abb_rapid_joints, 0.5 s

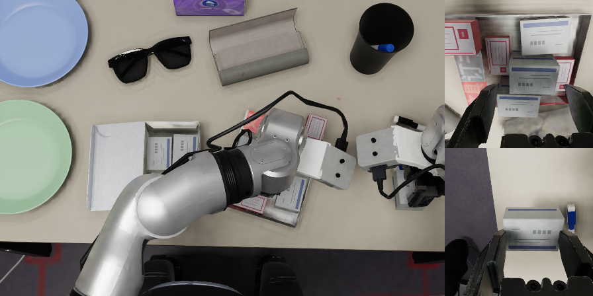R joints -101 -78 114 17 30 4 79, 245 -280 95, -22 0 -98, 98 0 -22, 48. L joints -109 -2 -95 40 -35 50 -69, 271 -81 75, -2 -1 -100, -96 29 1, 67. Camera 94 -10 905, 24 1 -97, 3 -100 0
T_ROB_R: MoveAbsJ [-100.8,-77.6,114.1,17.2,29.6,3.9,78.9], vmax, fine, tool0;
T_ROB_R: g_MoveTo 47.6;
T_ROB_L: MoveAbsJ [-109.3,-1.8,-95.5,40.1,-34.8,50.4,-68.9], vmax, fine, tool0;
T_ROB_L: g_MoveTo 66.5;

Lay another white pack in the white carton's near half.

T_ROB_R: MoveAbsJ [-100.8,-77.7,114.1,17.3,29.6,3.8,79.0], vmax, fine, tool0;
T_ROB_R: g_MoveTo 36.8;
T_ROB_L: MoveAbsJ [-106.9,-1.6,-96.3,38.2,-34.6,50.7,-66.4], vmax, fine, tool0;
T_ROB_L: g_MoveTo 67.1;
